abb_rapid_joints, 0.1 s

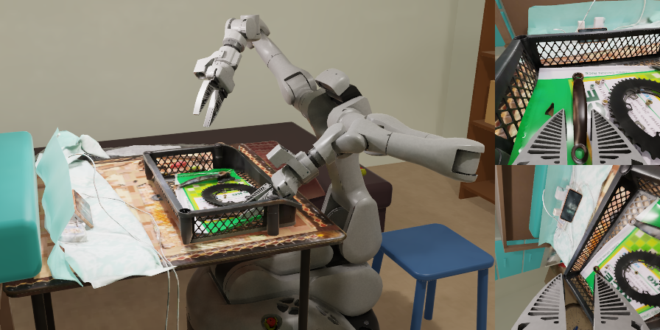R joints 89 -57 -111 -135 -126 33 -45, 436 25 267, 53 51 -68, -56 -39 -73, 55. L joints 155 63 -98 -167 -129 33 48, 373 212 30, 78 -16 -60, -21 -98 0, 44. Camera 879 1625 720, -32 -88 -34, -94 34 0
T_ROB_R: MoveAbsJ [88.6,-57.4,-111.1,-135.0,-125.7,32.7,-44.7], vmax, fine, tool0;
T_ROB_R: g_MoveTo 54.7;
T_ROB_L: MoveAbsJ [154.9,62.5,-98.5,-167.4,-128.7,32.8,47.5], vmax, fine, tool0;
T_ROB_L: g_MoveTo 44.2;

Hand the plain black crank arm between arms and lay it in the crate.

T_ROB_R: g_MoveTo 55.9;
T_ROB_L: MoveAbsJ [154.7,63.4,-102.6,-166.6,-133.4,33.7,48.4], vmax, fine, tool0;
T_ROB_L: g_MoveTo 45.6;
